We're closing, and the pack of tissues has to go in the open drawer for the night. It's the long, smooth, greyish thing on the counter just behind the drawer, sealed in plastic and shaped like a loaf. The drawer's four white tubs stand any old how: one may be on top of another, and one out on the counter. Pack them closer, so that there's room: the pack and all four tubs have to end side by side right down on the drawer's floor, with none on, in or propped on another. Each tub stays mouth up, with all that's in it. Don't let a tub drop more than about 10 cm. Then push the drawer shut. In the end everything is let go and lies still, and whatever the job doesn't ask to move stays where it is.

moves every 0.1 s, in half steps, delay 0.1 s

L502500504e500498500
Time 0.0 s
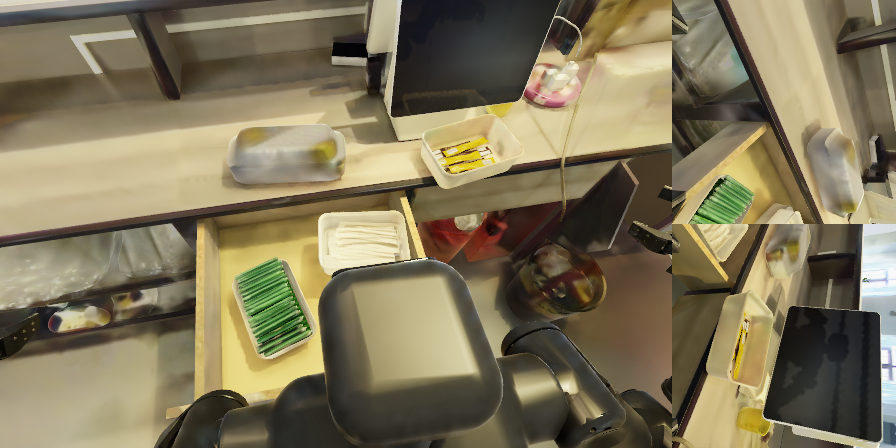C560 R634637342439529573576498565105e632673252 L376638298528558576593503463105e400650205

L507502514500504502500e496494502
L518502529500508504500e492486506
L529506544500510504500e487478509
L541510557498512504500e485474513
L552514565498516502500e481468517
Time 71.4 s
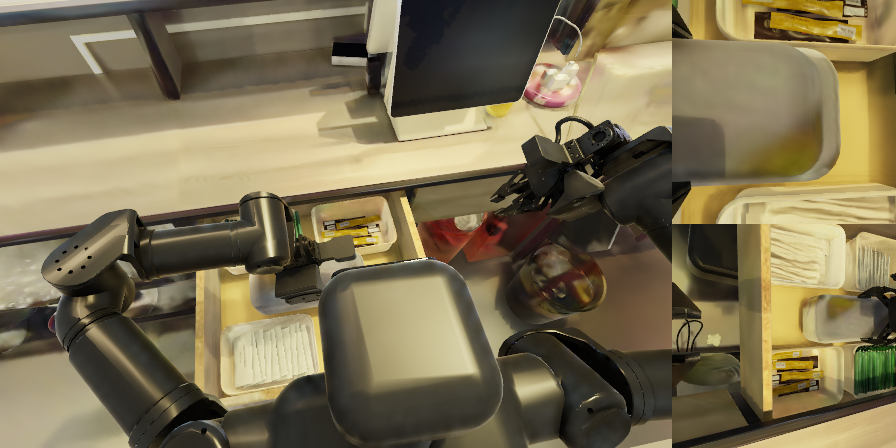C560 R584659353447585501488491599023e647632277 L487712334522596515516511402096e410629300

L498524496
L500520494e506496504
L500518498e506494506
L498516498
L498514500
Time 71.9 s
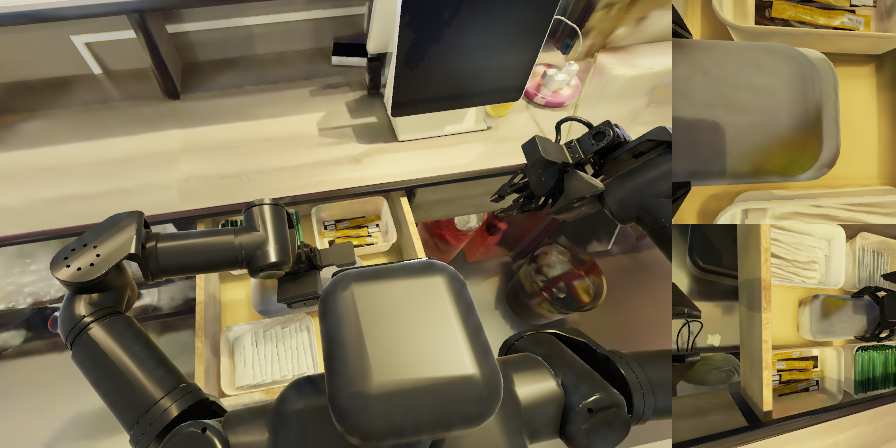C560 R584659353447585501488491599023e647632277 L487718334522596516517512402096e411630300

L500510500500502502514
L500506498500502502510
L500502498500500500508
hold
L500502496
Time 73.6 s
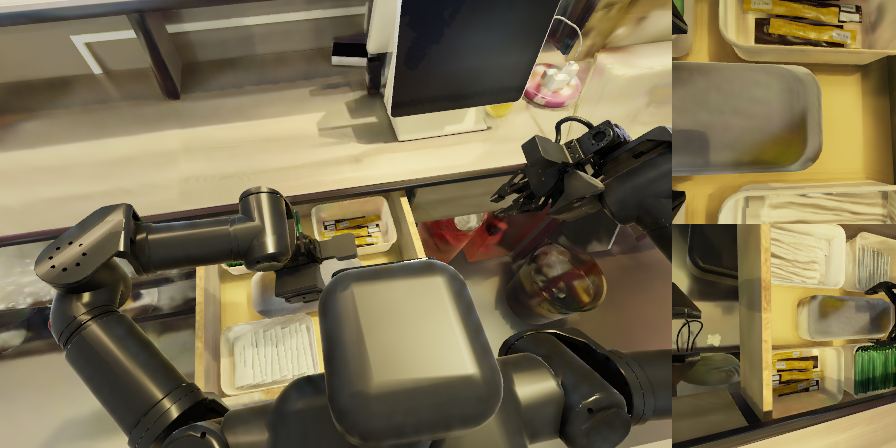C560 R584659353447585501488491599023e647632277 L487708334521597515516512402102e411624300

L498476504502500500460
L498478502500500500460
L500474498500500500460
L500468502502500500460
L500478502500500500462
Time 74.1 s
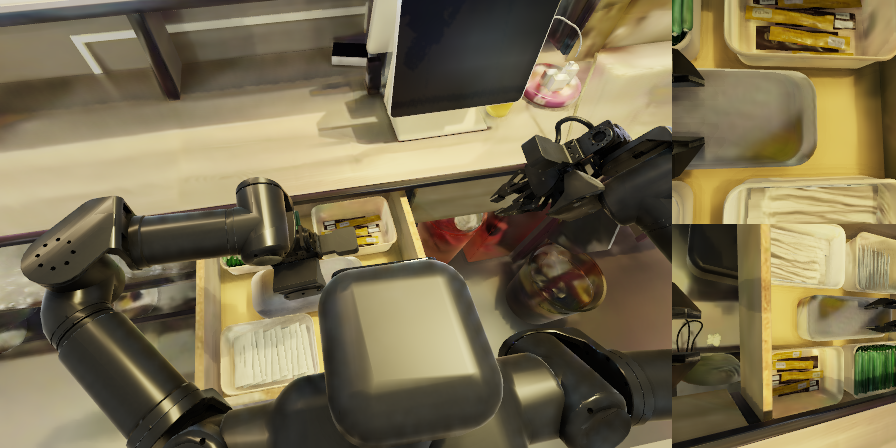C560 R584659353447585501488491599023e647632277 L487701334521597515516512402032e411619300

L498490502500500500476e500482496
L498496502500500500491e500486498
hold
hold
hold
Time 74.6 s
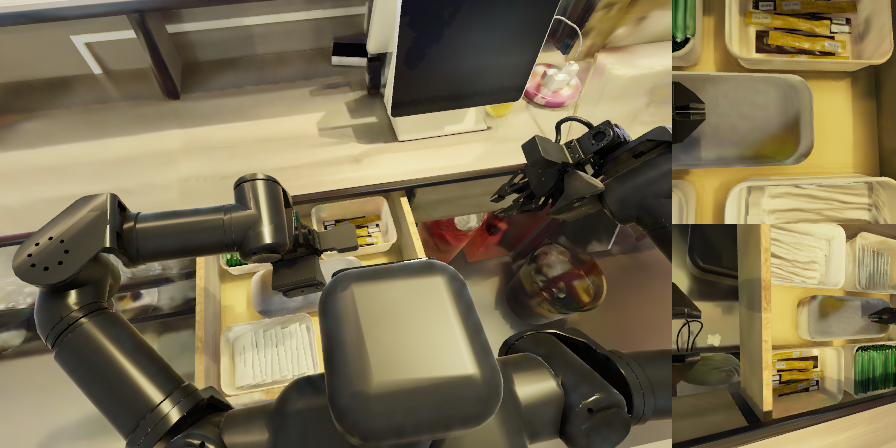C560 R584659353447585501488491599023e647632277 L487699334521597515516512402000e410617299

L498500502e496500498
L498500504500496494500e488506491
L497500510499494486500e475512478
L495502514499490482500e466518468
L489500515499488478500e458524459
L485498519500486472500e449528445
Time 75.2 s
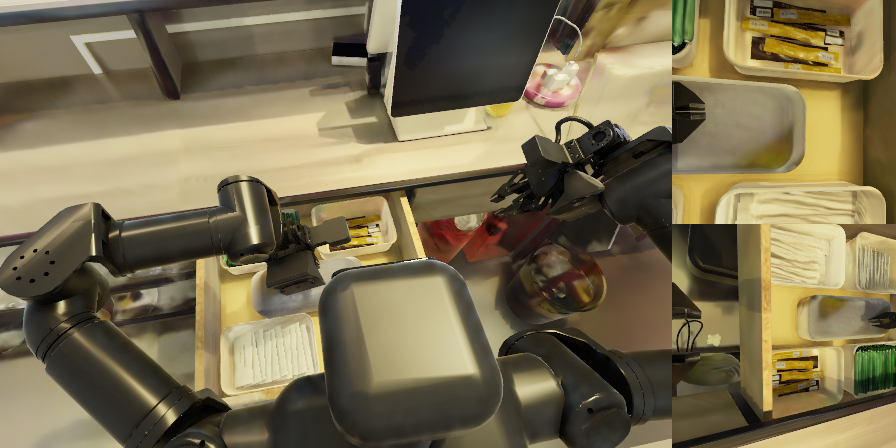C560 R584659353447585501488491599023e647632277 L487699337530594516522510403000e405619294

L477494521502484468500e444530431
L467492518504484468500e445532419
L453490515506484468500e446534405
L443486513508486466500e450532393
L432484504512486469500e457528381
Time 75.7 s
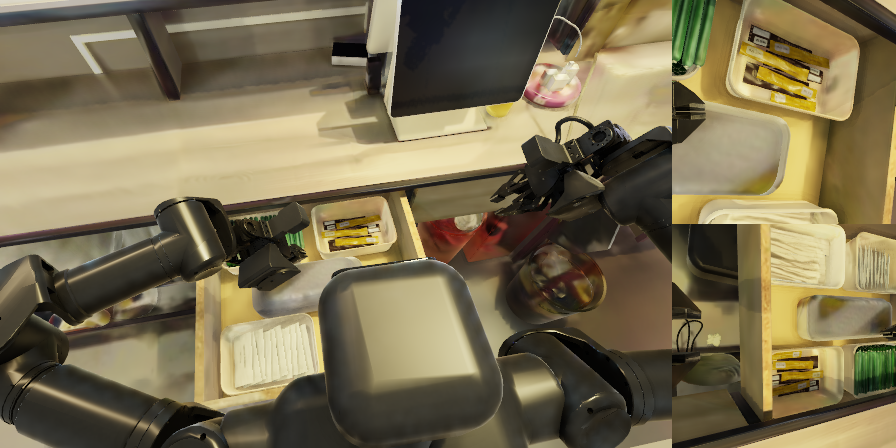C560 R584659353447585501488491599023e647632277 L478696342553581526537505407000e392626274

L418486491514488473500e466524372
L411486475513490479500e478518364
L404486460515492483500e490510357
L403484442517496489500e505500354
L402490422516498495500e519490353
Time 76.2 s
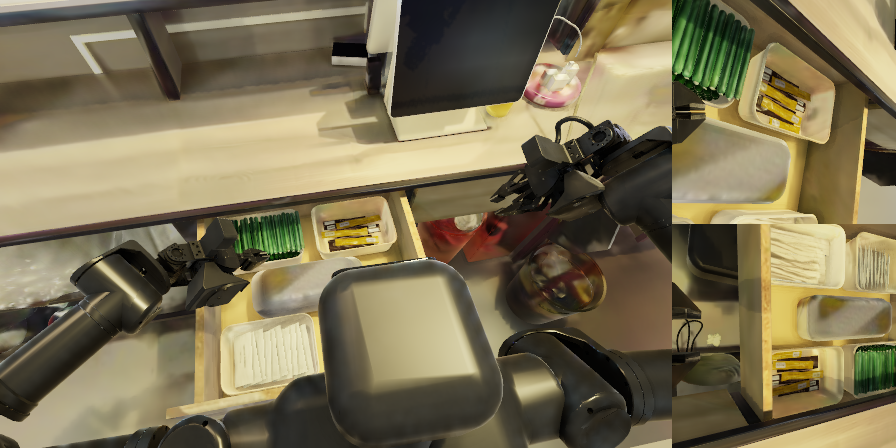C560 R584659353447585501488491599023e647632277 L456690337566563541546509412000e386631240

L413492405514500501500e533484356
L420498389512504507500e546474362
L433500378509508511500e558466373
L444504366503508514500e569460384
L456504359499510518500e576454394
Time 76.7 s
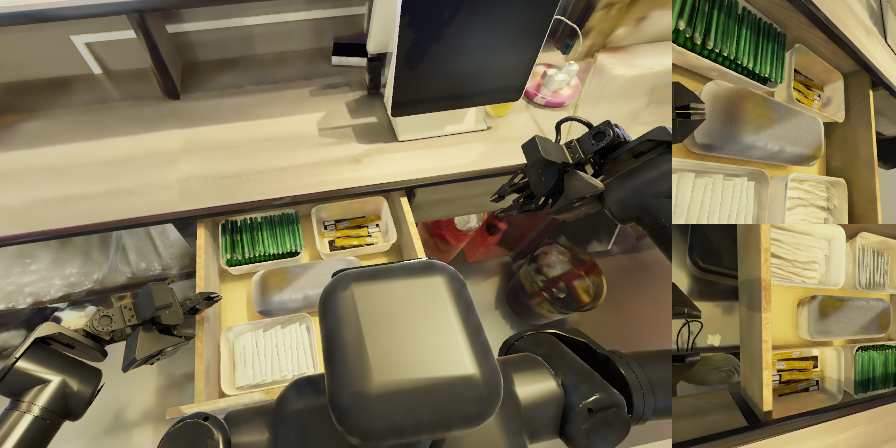C560 R584659353447585501488491599023e647632277 L435689310565561546542522412000e397625205

L468504358495514520500e582452409
L478504360491514519500e585452425
L486504365489514519500e586452437
L492504369487514517500e583454449
L499502380487514515500e578456461
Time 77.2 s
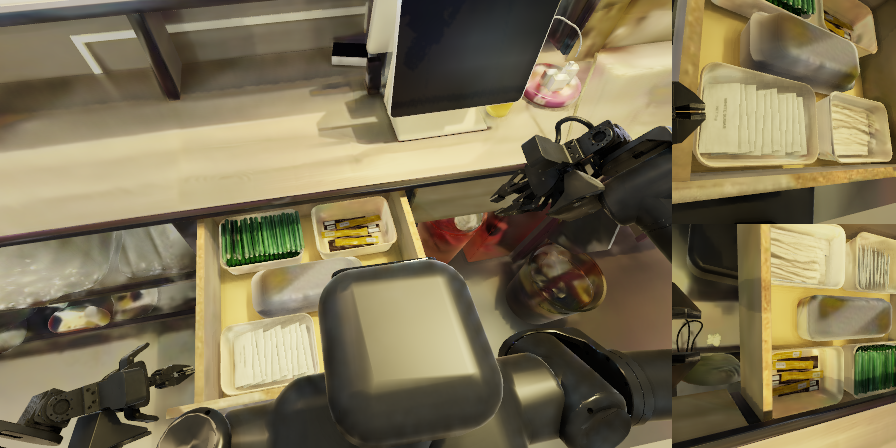C560 R584659353447585501488491599023e647632277 L428689274558574533525522406000e418613184

L502500394487512515500e572460470
L503498410487510513500e561466480
L504498426487508509500e549474485
L505498448490506507500e535482492
L504498470494504504500e520488495
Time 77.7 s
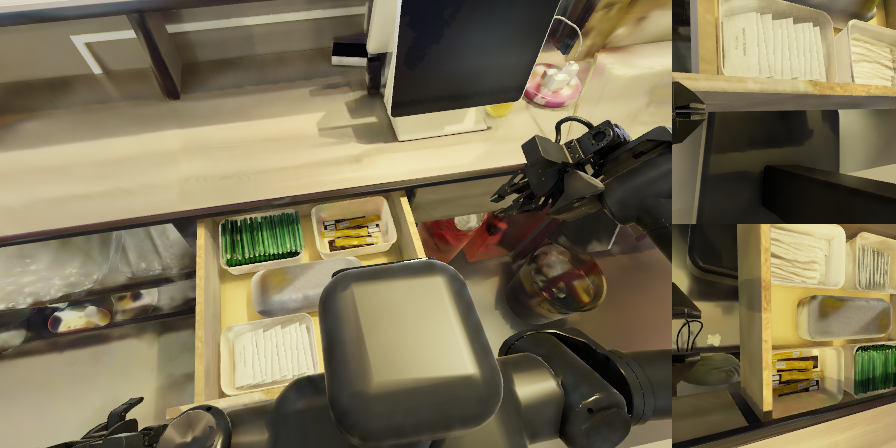C560 R584659353447585501488491599023e647632277 L428689251551583520514514402000e433605177

L503498488e508494498
L500500496
hold
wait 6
L500512500
L500524502
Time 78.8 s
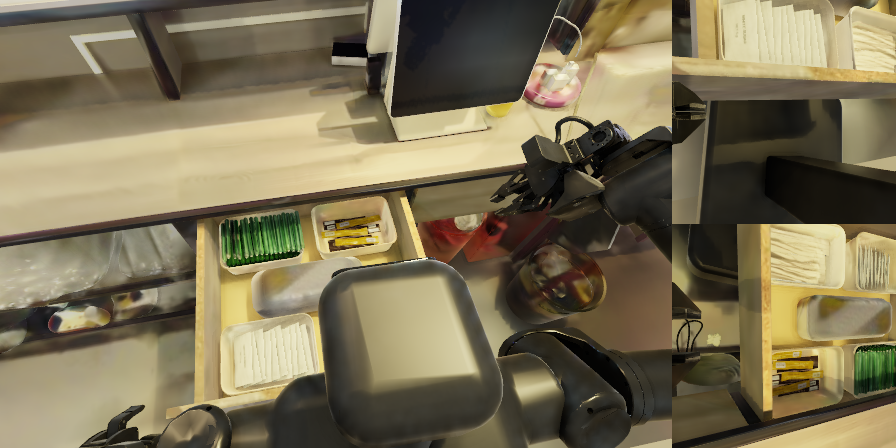C560 R584659353447585501488491599023e647632277 L428689248551584517512512402000e435605177

L500528506
L498530506
L498530504
L500530504
L500530506
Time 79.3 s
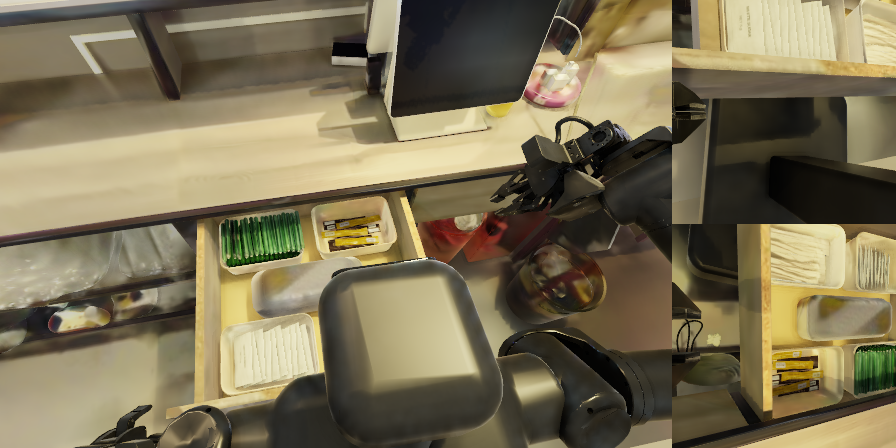C560 R584659353447585501488491599023e647632277 L428696248551585517512512402000e432608177

L500522506
L500522508
L497526512
L497528514
L497522512
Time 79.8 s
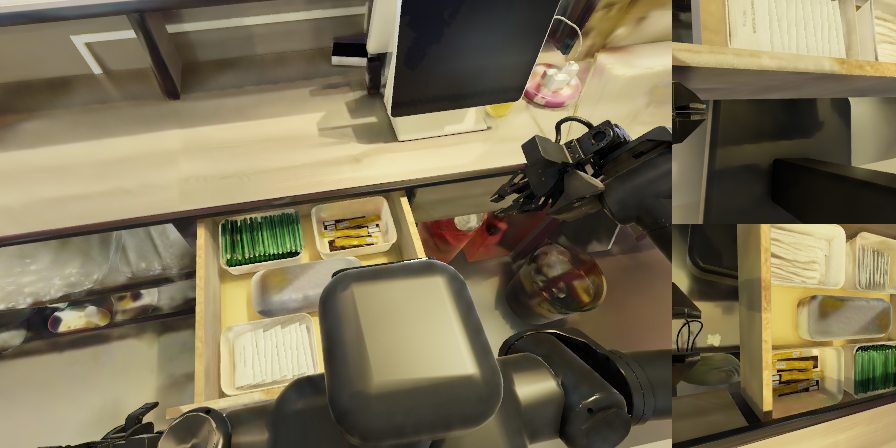C560 R584659353447585501488491599023e647632277 L428703250551585517512512402000e428612177

L497518516
L497516520
L497510522
L495504522
L496500530504494498500
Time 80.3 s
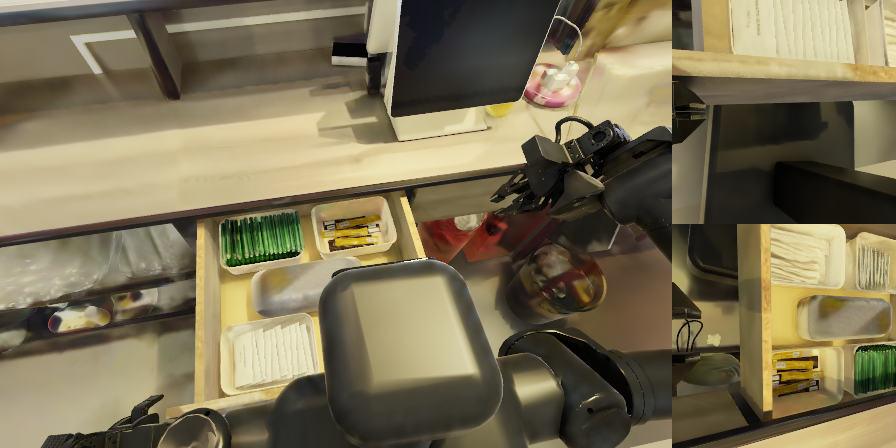C560 R584659353447585501488491599023e647632277 L428707253551585516512511401000e424616179

L496498538508490498500
L496498540508488498500
L498498540506488496500
L498498540506488496500
L500498538508488498500
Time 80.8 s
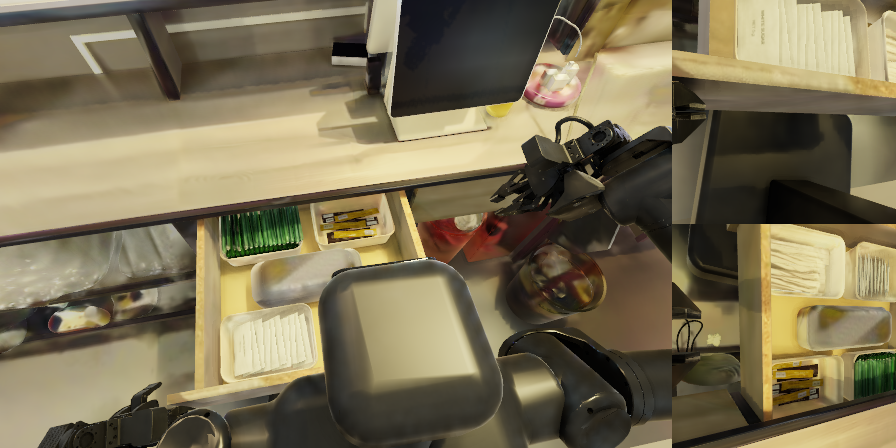C560 R584659353447585501488491599023e647632277 L427707261551583523520514403000e421618180

L500496532506492498500
L500496532506492496500
L500496534506492496500
L500496540506490498500
L500496540506490498500
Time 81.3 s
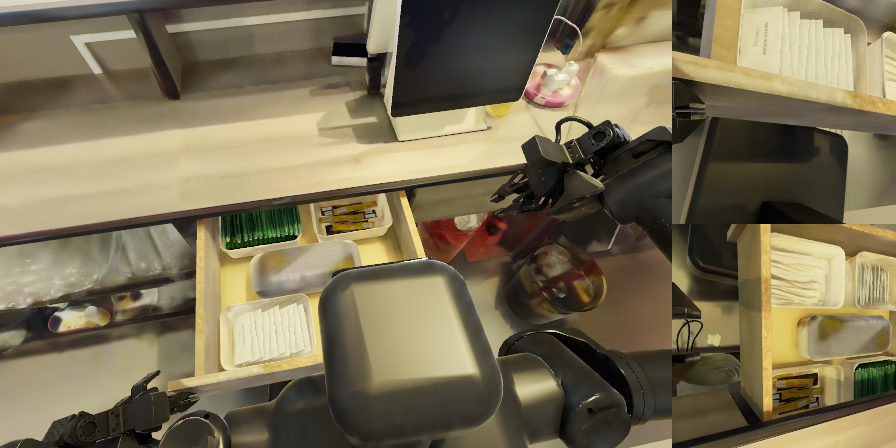C560 R584659353447585501488491599023e647632277 L426707267550581530529517406000e420620181

L500496538508490496500
L500496538508490496500
L500496538506490498500
L500498530504492498500
L500498530506494498500
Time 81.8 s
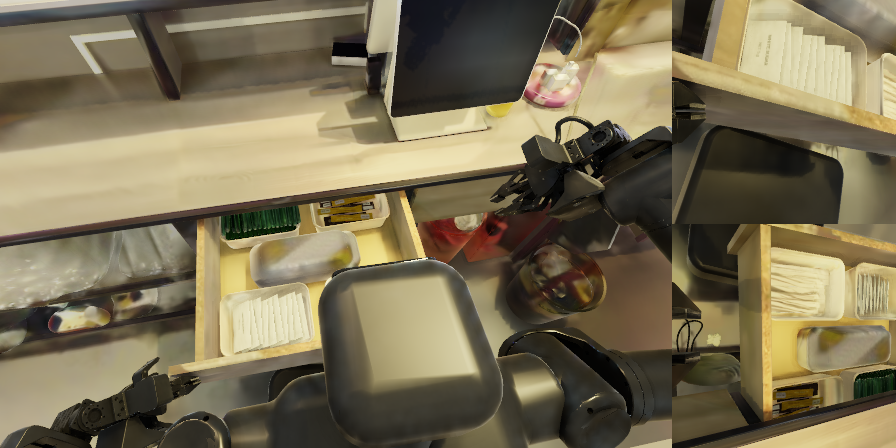C560 R584659353447585501488491599023e647632277 L425706275548579537537520409000e418623182

L500498532506492496500
L500496538506490496500
L500496538506490498500
L500496538506490498500
L500496536506490496500
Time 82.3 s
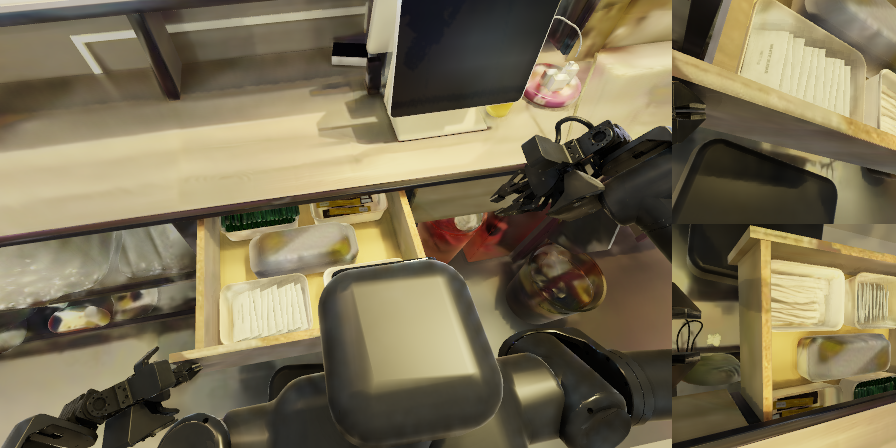C560 R584659353447585501488491599023e647632277 L425707282546577543544522413000e416625183

L500496536506492496500
L500496528506494498500
L500496530506492498500
L500496532504492498500
L500496538506492498500
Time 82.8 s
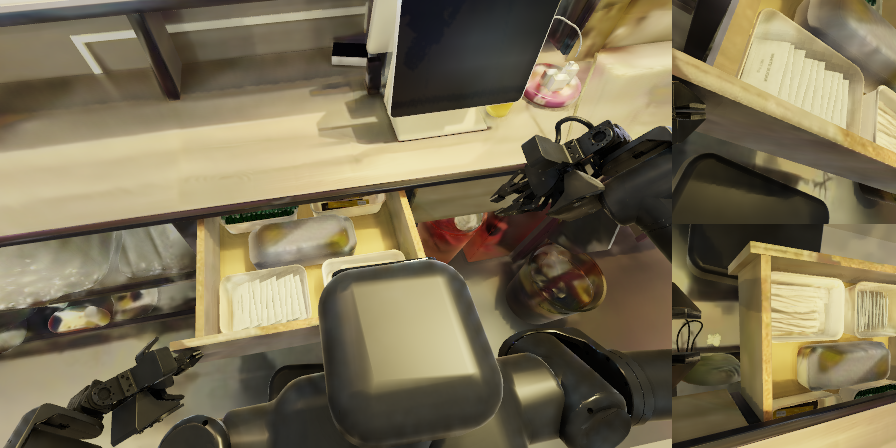C560 R584659353447585501488491599023e647632277 L424707289544575549551523417000e414628185

L500494538506490496500
L502494538506490496500
L502494536508490498500
L502494538508490498500
L502496526504494498500
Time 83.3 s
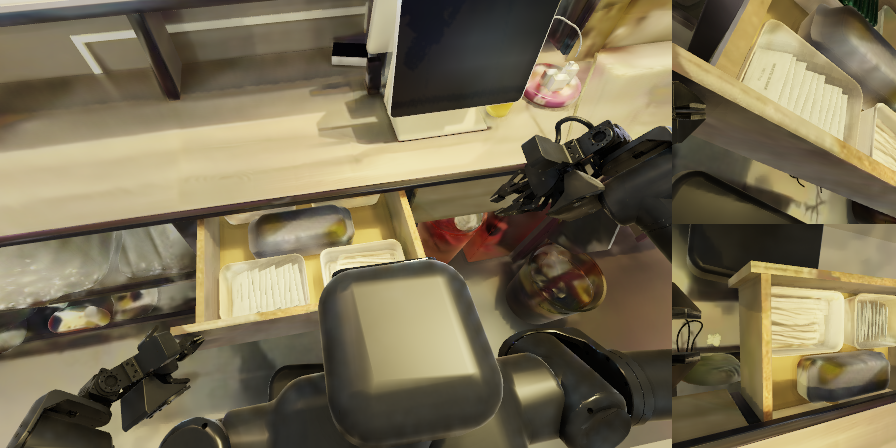C560 R584659353447585501488491599023e647632277 L423707296541573555559525423000e411631187

L502494528504496498500
L500496530504492496500
L498494538508490498500
L498494538508490498500
L500494536506490498500
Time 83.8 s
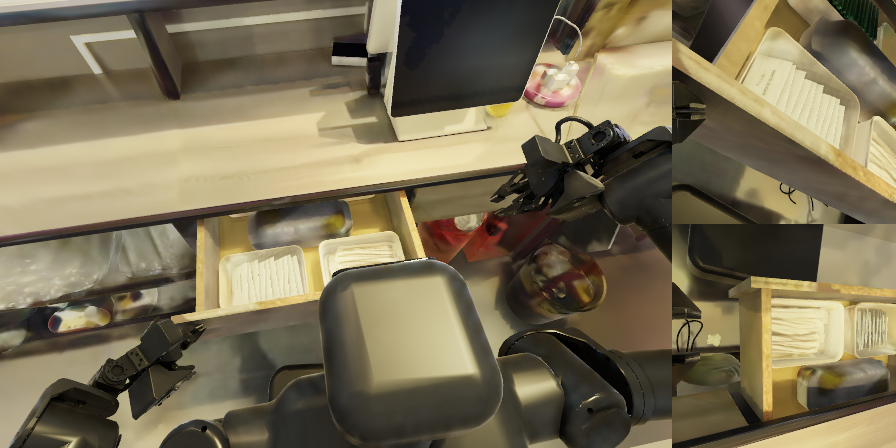C560 R584659353447585501488491599023e647632277 L423706303538570560565526428000e408633190

L500494536506490498500
L500494536506492498500
L502494526506496498500
L500494526506494498500
L498498530504490496500
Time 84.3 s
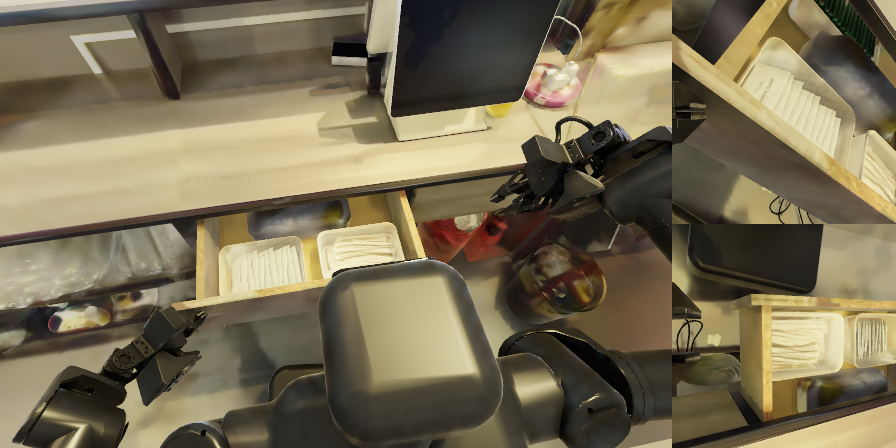C560 R584659353447585501488491599023e647632277 L423706309535567565570528434000e405636193

L498496536506490498500
L498494536506490498500
L498494534506490498500
L498494536506492498500
L500494534506492498500
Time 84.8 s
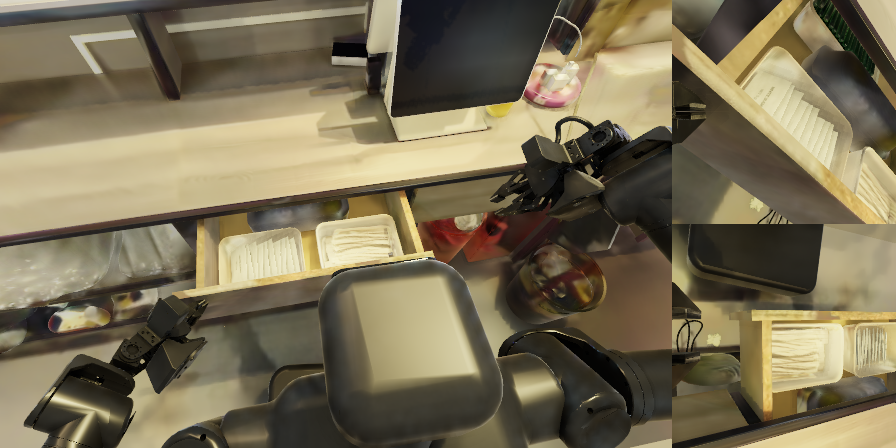C560 R584659353447585501488491599023e647632277 L422706317530565570576528442000e402639197

L498496536506490498500
L498496536506490498500
L498494536506490498500
L498494534506490498500
L498494534506492498500
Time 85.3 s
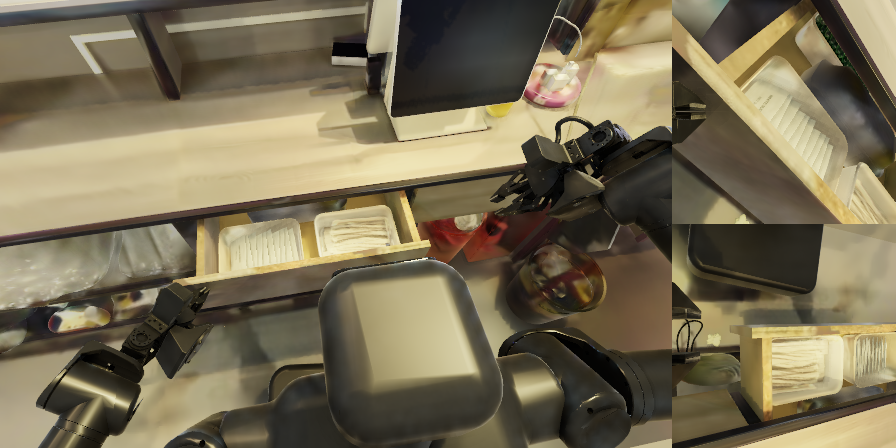C560 R584659353447585501488491599023e647632277 L422706324524561575582529450000e399641202

L498496534506492498500
L498496534506490498500
L498496534504490498500
L498496534504490498500
L496494534506490498500
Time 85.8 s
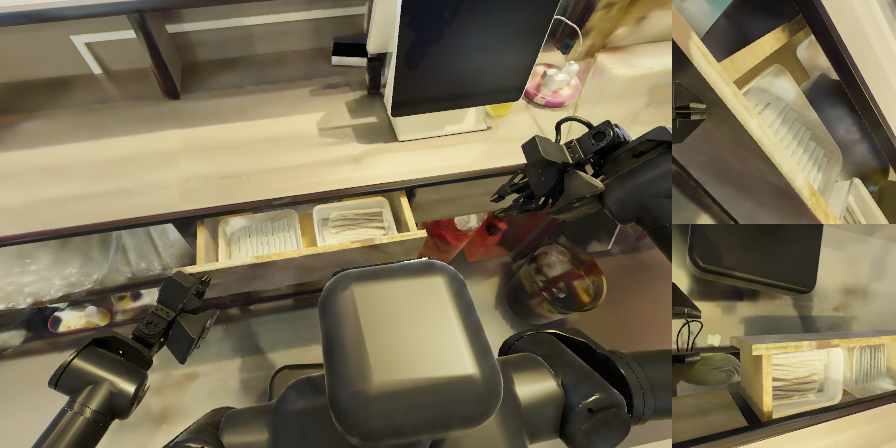C560 R584659353447585501488491599023e647632277 L422706332519558579587529459000e396643209

L496494534506490498500
L498494536506492498500
L498494536506492498500
L498494536506490498500
L498494534506492498500
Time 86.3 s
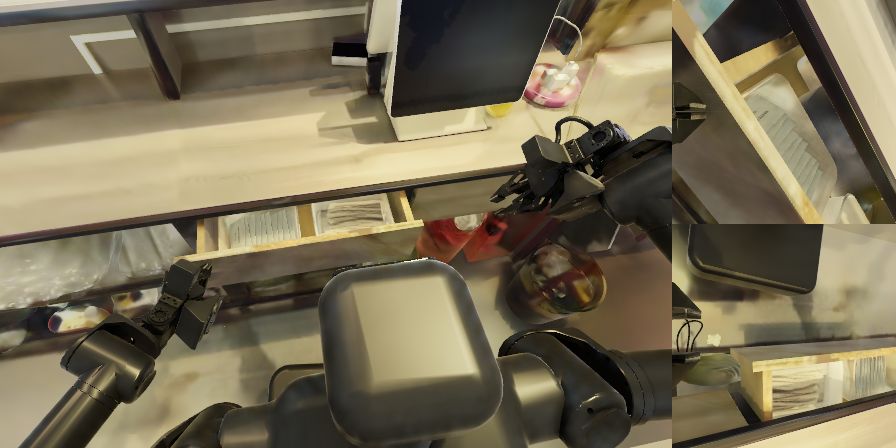C560 R584659353447585501488491599023e647632277 L421706339512555583590528468000e392643216

L498494534504496498500
L496496534504496498500
L494494536504494500500
L494494536504494500500
L496494534
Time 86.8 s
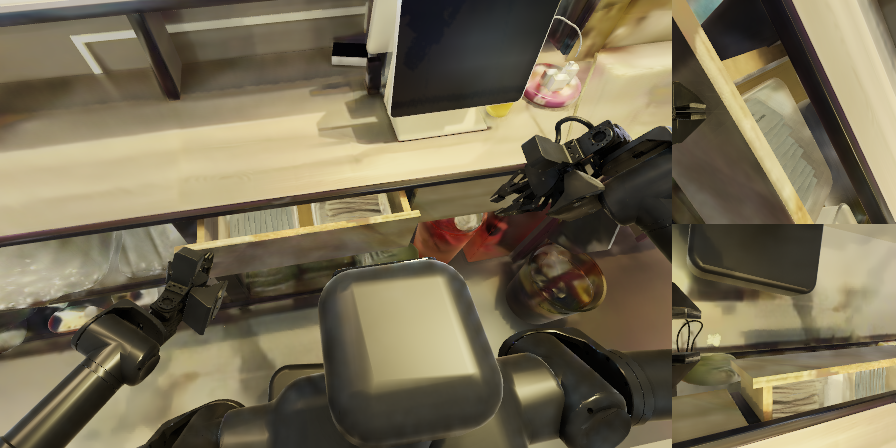C560 R584659353447585501488491599023e647632277 L421706347509553584592528473000e389641226

L496494530504496500500
L495494524
L497494522
L497494524
L495494524
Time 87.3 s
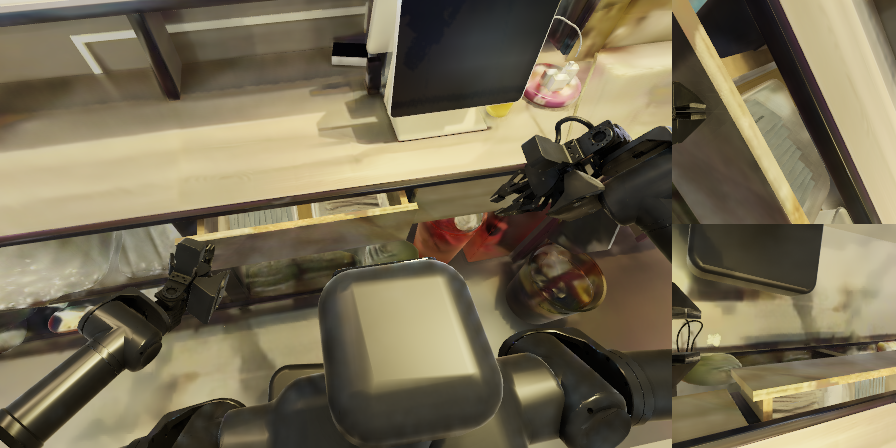C560 R584659353447585501488491599023e647632277 L420706352507552585593528475000e387637234

L495494522
L495494520
L497494520
L497494518
L497494516
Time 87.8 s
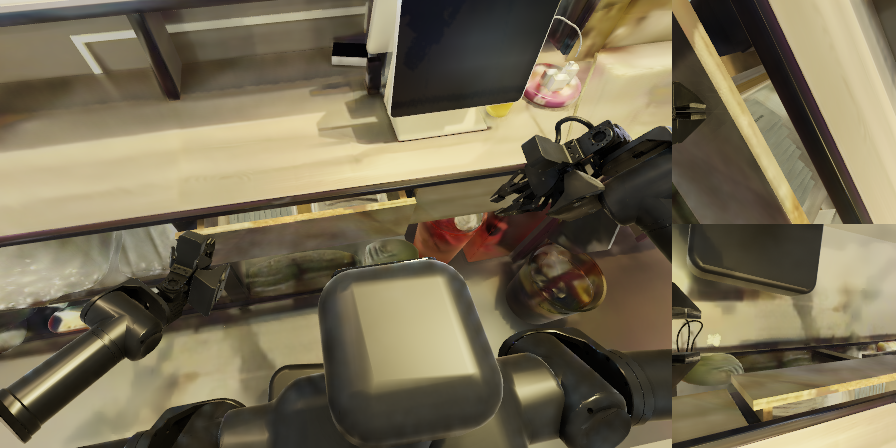C560 R584659353447585501488491599023e647632277 L420706356507552585593528475000e386634240

L495494514
L497494514
L497494514
L497494514
L495494512
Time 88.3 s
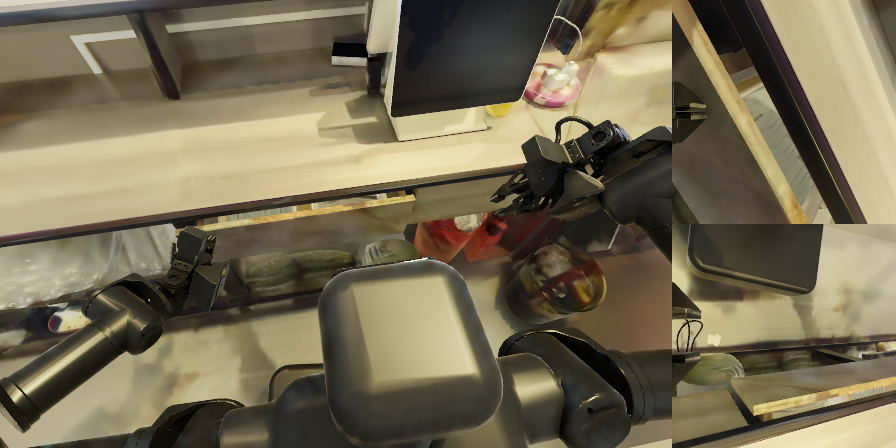C560 R584659353447585501488491599023e647632277 L420706359507552585593528475000e385632243

L495494510
L495494512
L495494514
L495492514
L495492512
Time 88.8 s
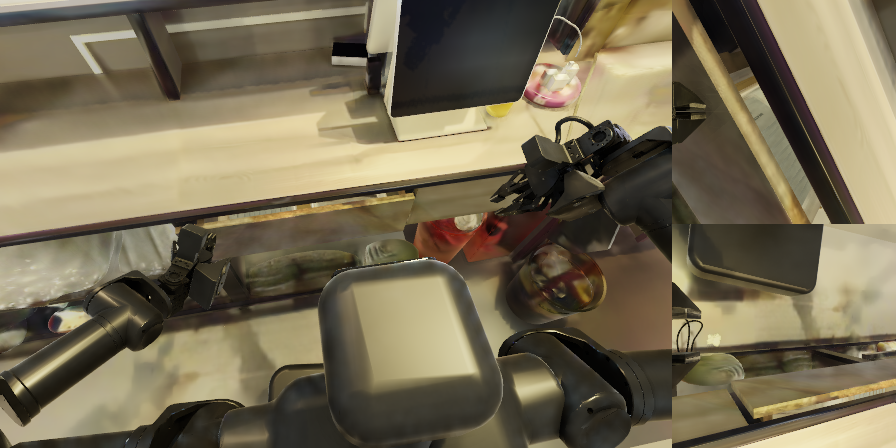C560 R584659353447585501488491599023e647632277 L420706360507552585593528475000e385631245

L495492514
L493492514
L493492514
L493492512
L493492510
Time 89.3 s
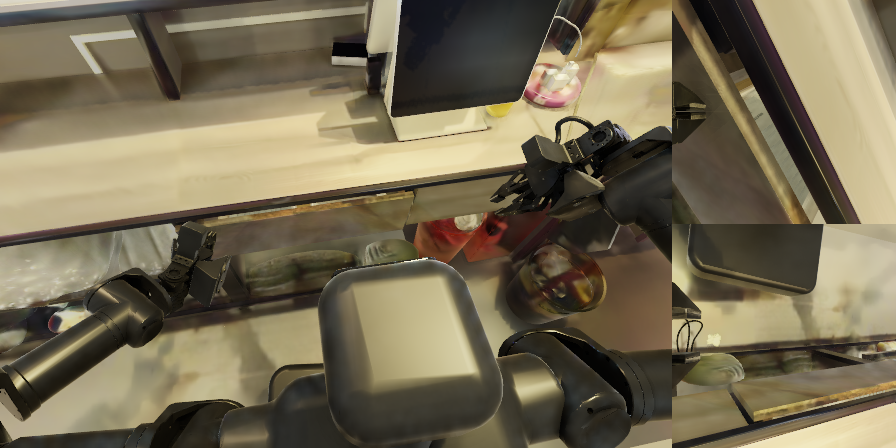C560 R584659353447585501488491599023e647632277 L420706361508552585593528475000e385630247

L495492510
L495492510
L496492508
L496492506
L496492506
L496494506
L496494506
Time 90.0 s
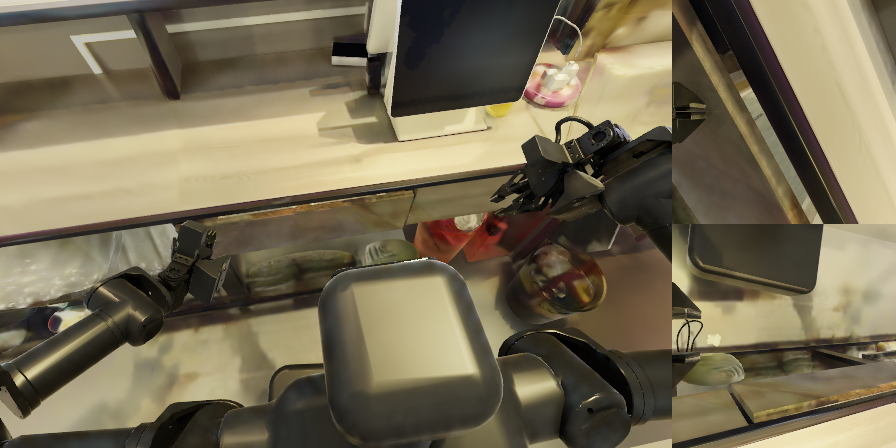C560 R584659353447585501488491599023e647632277 L420706362507552585593528475000e385630248

L498496504
hold
hold
hold
R500500500498500500536 L503498488500500500530
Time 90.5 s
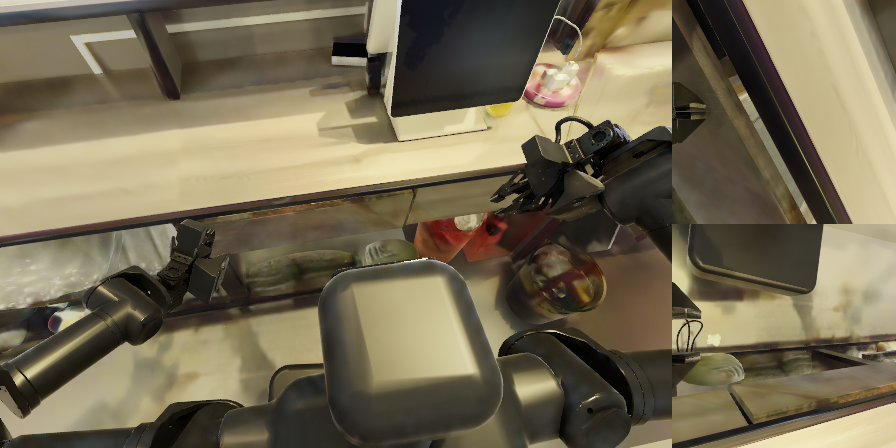C560 R584659353447585501488491599023e647632277 L419705362507551586593528476000e385630247

R500500500498500500536 L505496476500500500530
R502500500500500500525 L508496468498500498524
R502502500500500500508 L512502467496500498508
L512504467
L512504469
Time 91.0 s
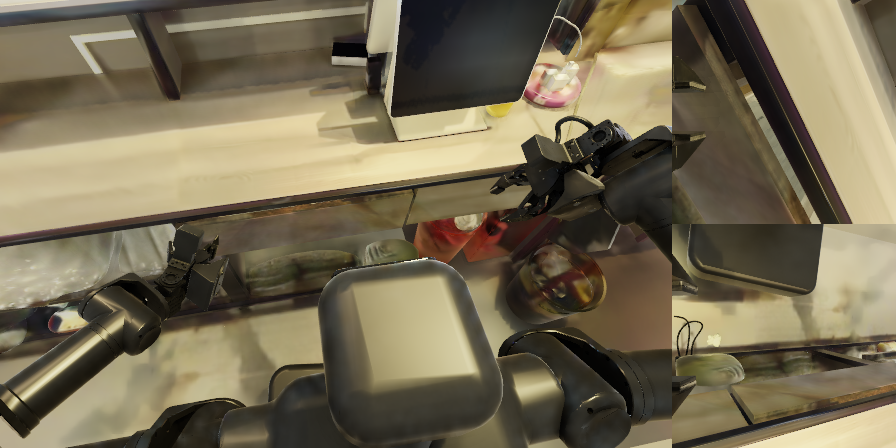C560 R584660353447585501488491599059e647632277 L419703358506550586593529477030e386634240

L512504471
L511504479
R500500500500500500540 L509500485498502498540
R500500500500500500540 L507496486498502500540
R500500500500500500534 L507496486498502500540
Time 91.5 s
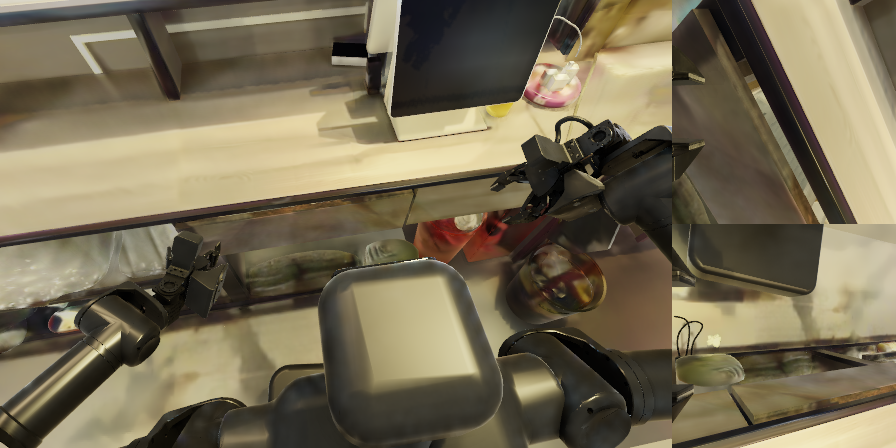C560 R584660353447585501488491599079e647632277 L420701354506550586593528477051e387637233

R500500500500500500516 L509496488498502498540
R500500500500500500506 L509498488496502498534
L509498488496502500521
L509500488498502500508
L509502488
